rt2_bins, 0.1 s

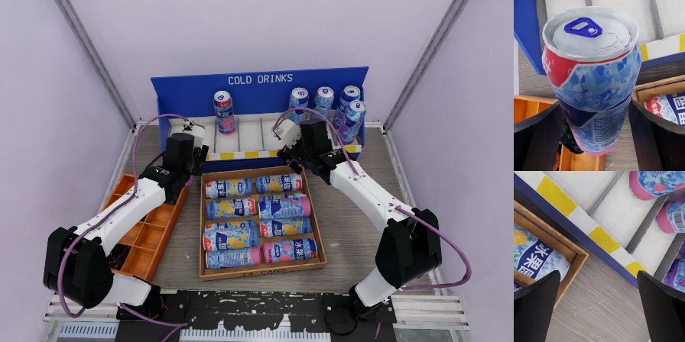R 441 -150 204, 75 24 -62, 60 -65 47, 80. L 414 227 199, 85 11 -52, -8 -94 -33, 64. Camera -95 -21 892, 56 2 -83, 1 -100 -2

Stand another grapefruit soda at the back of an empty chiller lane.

0 112 134 128 117 140 146 28 128 136 129 122 116 142 189
